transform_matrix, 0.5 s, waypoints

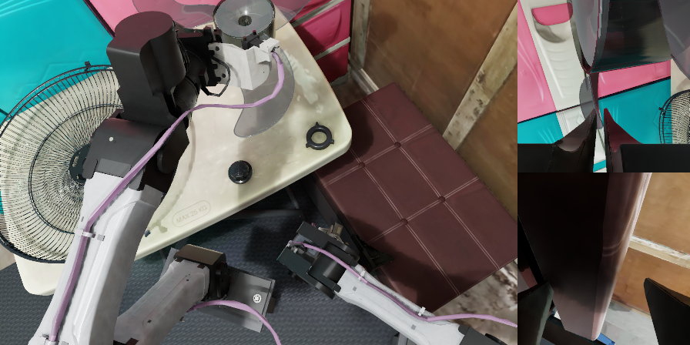R 182 -86 384, 63 -66 -42, 34 -25 91, 87. L 319 308 1053, 92 23 -33, -32 -7 -94, 6. Camera -1 2 1473, 30 26 -92, 30 -94 -17
right matrix: 0.698 0.339 0.631 0.182 0.713 -0.250 -0.655 -0.086 -0.064 0.907 -0.416 0.384; gripper: 0.087
left matrix: 0.242 -0.322 0.915 0.319 -0.970 -0.070 0.232 0.308 -0.011 -0.944 -0.329 1.053; gripper: 0.006

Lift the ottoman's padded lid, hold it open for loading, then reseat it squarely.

right matrix: 0.633 0.234 0.738 0.216 0.762 -0.015 -0.648 -0.105 -0.140 0.972 -0.188 0.476
left matrix: 0.242 -0.322 0.915 0.320 -0.970 -0.069 0.232 0.308 -0.012 -0.944 -0.329 1.053; gripper: 0.000
